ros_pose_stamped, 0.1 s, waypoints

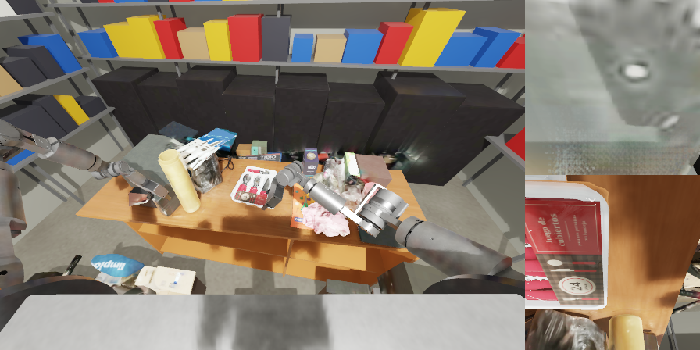R 616 -1 149, 11 42 -90, -97 24 0, 96. L 662 568 131, 22 -11 -97, 43 90 -1, 61. Base. Camera 58 2 928, 69 2 -72, 0 -100 -2
right_pose: {position: {x: 0.6162, y: -0.0006, z: 0.1493}, orientation: {x: -0.599, y: 0.769, z: 0.138, w: 0.176}}
right_gripper: {position: 0.0960}
left_pose: {position: {x: 0.6625, y: 0.5681, z: 0.1311}, orientation: {x: 0.218, y: 0.968, z: -0.031, w: 0.123}}
left_gripper: {position: 0.0608}
base: {forward: 0.0000, left: 0.0000, turn_left: 0.000}

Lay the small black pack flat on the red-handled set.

right_pose: {position: {x: 0.6154, y: 0.0000, z: 0.1496}, orientation: {x: -0.603, y: 0.766, z: 0.140, w: 0.176}}
right_gripper: {position: 0.0958}
left_pose: {position: {x: 0.6553, y: 0.5727, z: 0.1693}, orientation: {x: 0.212, y: 0.969, z: -0.027, w: 0.128}}
left_gripper: {position: 0.0452}
